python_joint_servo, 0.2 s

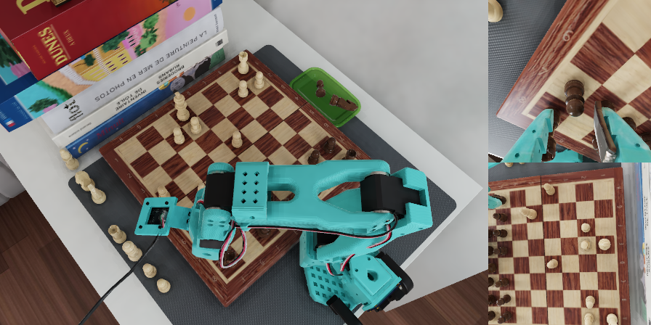R joints -47 -23 34 74 -94, 116 108 63, 9 8 -99, 65 -76 0, 18. Camera -26 180 559, 34 -29 -89, -64 -77 1
arm.servo_j([-0.824, -0.409, 0.587, 1.294, -1.636])
arm.gripper.move(0.018)

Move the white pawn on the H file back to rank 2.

arm.servo_j([-0.824, -0.427, 0.536, 1.361, -1.640])
